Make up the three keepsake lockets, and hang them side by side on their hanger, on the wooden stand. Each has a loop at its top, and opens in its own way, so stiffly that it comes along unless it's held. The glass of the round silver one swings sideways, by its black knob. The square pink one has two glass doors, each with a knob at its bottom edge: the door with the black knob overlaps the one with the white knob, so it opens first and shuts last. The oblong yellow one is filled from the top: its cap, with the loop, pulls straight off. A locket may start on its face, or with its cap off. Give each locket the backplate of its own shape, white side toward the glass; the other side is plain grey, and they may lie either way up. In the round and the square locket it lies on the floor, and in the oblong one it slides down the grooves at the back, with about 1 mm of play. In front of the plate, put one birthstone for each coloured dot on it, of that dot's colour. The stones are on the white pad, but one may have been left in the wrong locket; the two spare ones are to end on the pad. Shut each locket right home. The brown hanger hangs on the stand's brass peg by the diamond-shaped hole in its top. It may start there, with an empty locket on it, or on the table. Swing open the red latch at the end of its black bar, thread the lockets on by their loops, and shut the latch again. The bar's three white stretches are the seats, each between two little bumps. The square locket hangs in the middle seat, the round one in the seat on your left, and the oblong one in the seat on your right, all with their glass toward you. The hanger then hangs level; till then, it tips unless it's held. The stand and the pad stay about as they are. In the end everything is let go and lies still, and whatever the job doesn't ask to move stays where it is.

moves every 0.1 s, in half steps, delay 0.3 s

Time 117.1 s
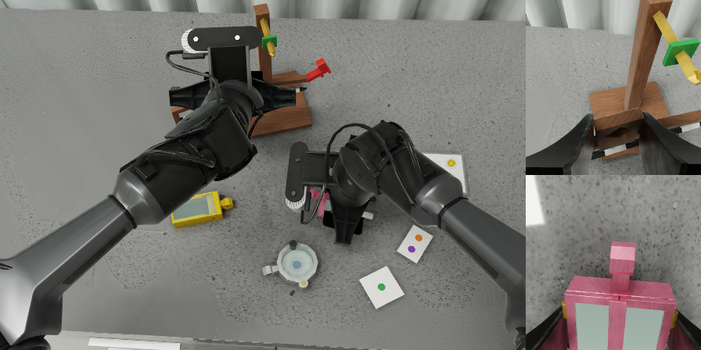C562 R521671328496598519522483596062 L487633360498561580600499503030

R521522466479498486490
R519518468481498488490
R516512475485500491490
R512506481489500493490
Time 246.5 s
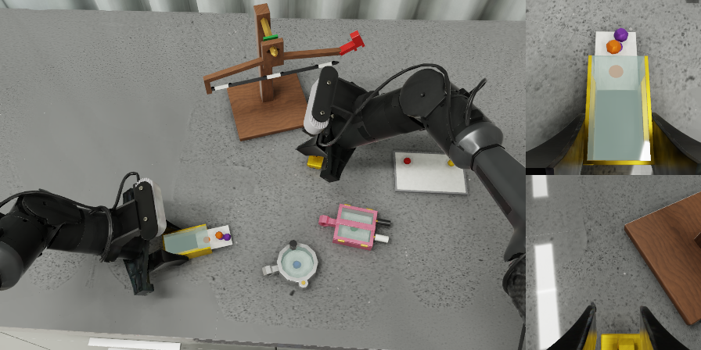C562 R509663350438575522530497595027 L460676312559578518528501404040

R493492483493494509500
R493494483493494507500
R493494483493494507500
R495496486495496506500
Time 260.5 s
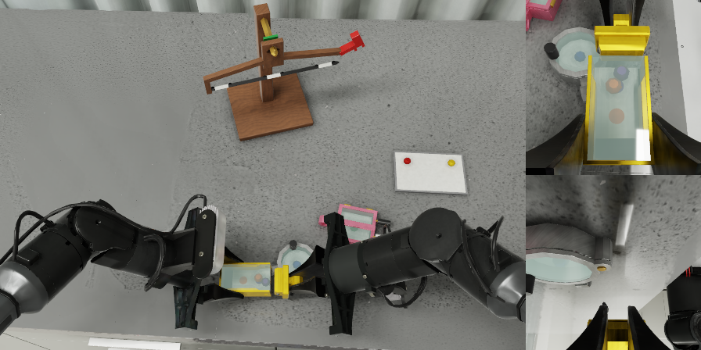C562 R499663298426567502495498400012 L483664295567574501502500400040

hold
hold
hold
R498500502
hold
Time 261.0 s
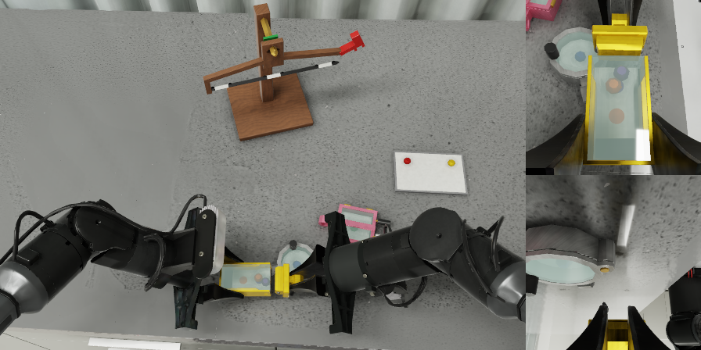C562 R499663299426568503495499400012 L483664295567574502502500400040

R496498502
R494498502
R494498502
R492498501
R490498501
R488498503
R488498503
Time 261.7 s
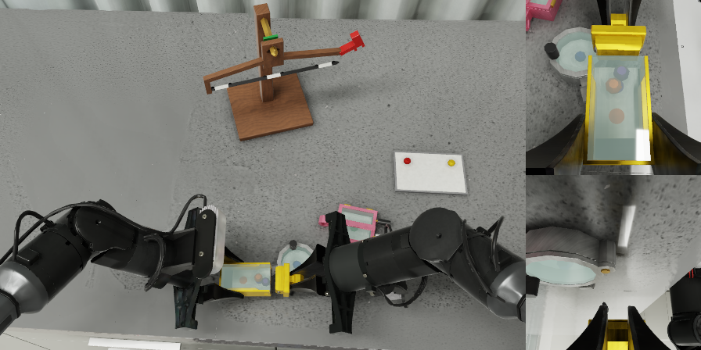C562 R500664299427568504494499400012 L483664295567574502502500400040

R488498503
R488500503
R488502503
R490502503
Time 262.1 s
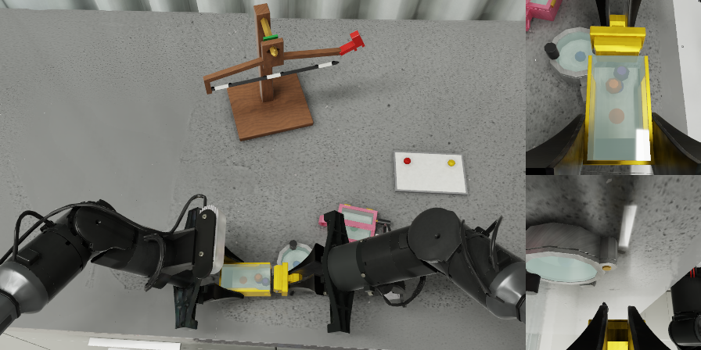C562 R499663299427568504494499400012 L483664295567574502502500400040

R492502503
R492502503
R492502503
R492502503
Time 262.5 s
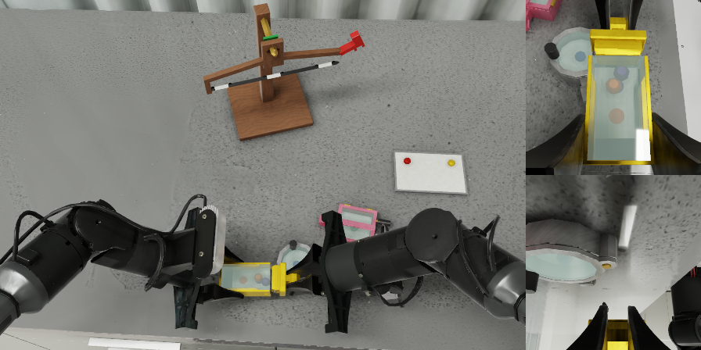C562 R498663299427568504494499400012 L483664295567574502502500400040

R494500502
hold
hold
hold
hold
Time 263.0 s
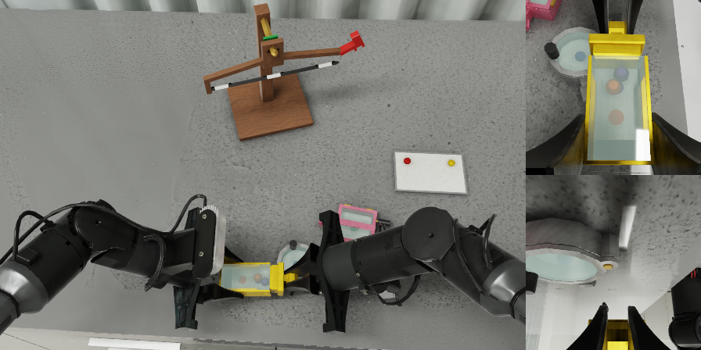C562 R498664299427568504494499400012 L483664295567574502502500400040

R500498500500500498490
R498498500499500494490
R498498498499500492490
R500498498501500490490
R500498500501498492490
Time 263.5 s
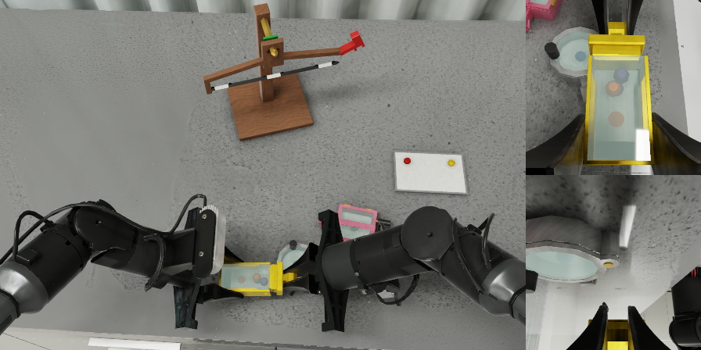C562 R497663299427568504494499400012 L483664295567574502502500400040

hold
hold
hold
hold
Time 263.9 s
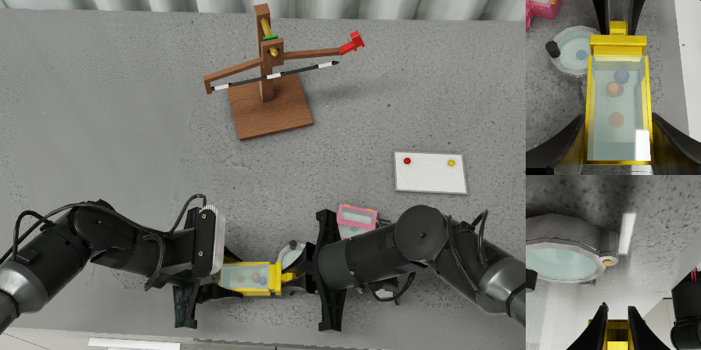C562 R497663299430571503494498400012 L482664295567575502502501400040

R498500498 L506500499
R494500499 L508500499
R490500499 L510500499
R488500499 L514500499
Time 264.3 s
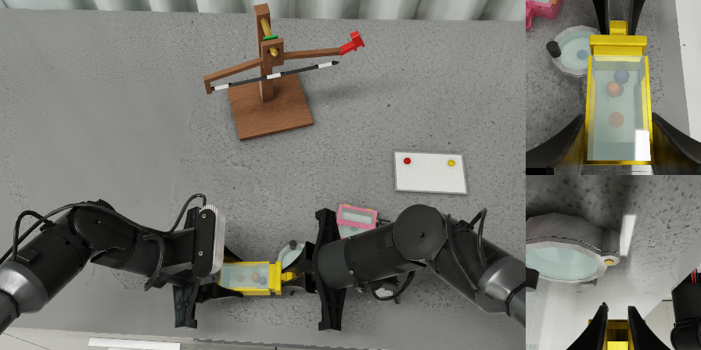C562 R497663299430572503494499400012 L482664295567575502502501400040

R490500501 L512498499
R494500502 L508500501
R496500502 L508500501
R496500502 L508500501
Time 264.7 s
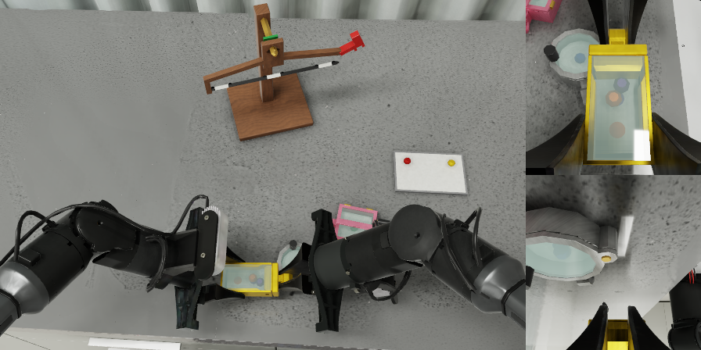C562 R496663299431572503495499400012 L483664295567575502501501400040

R496500502 L508500501
R496500502 L508500501
R496498502 L506500499
R496498500 L506498499
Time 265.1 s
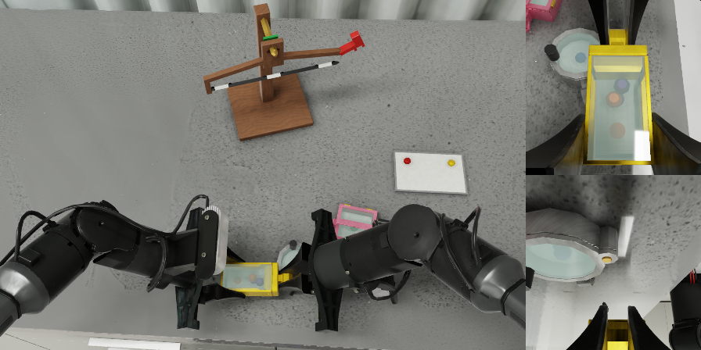C562 R496664299431572503495499400012 L483664295566575502502501400040

R496496500 L506498499
R500496500 L500498500
R506496499 L496498498
R506496499 L496498498
R504496500
R504496498
R504496498
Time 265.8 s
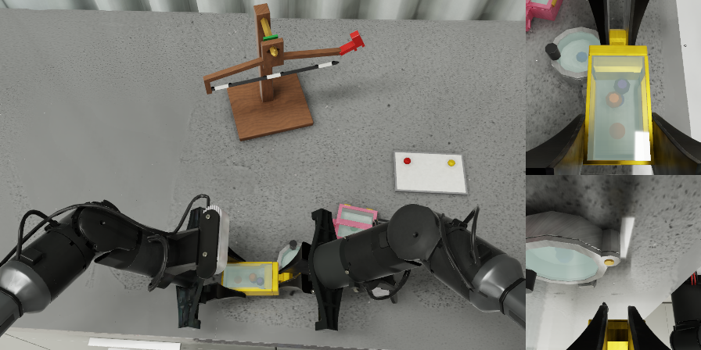C562 R496664299431572503495499400012 L483665295566575502502501400040

R504496498
R504496498
R504498498
R504498496
R504500496
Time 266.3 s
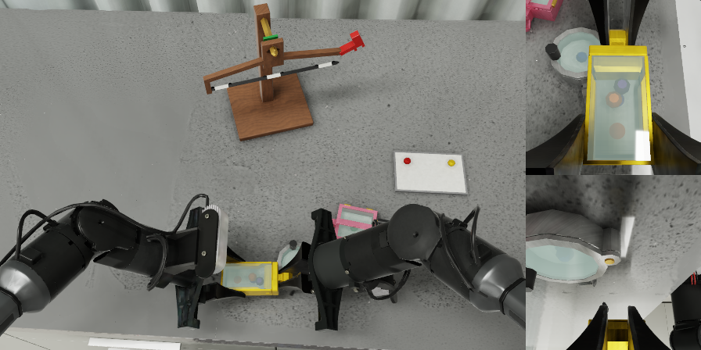C562 R496664299431572503495499400012 L483664295567575502502501400040

R502500496
hold
hold
hold
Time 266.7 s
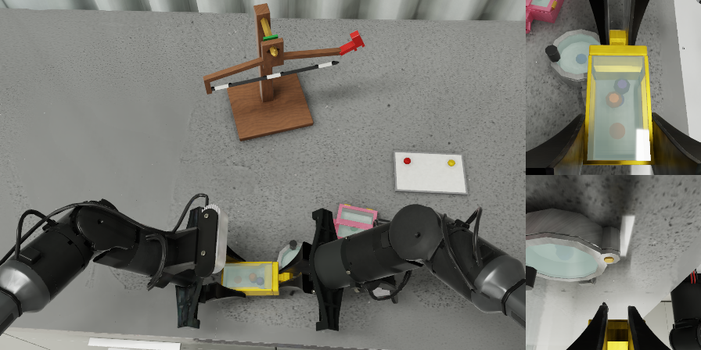C562 R496663299430572503495499400012 L483664295567574502502500400040

R502502500500500500516
R502502500500500500516
R502502500500500500512
hold
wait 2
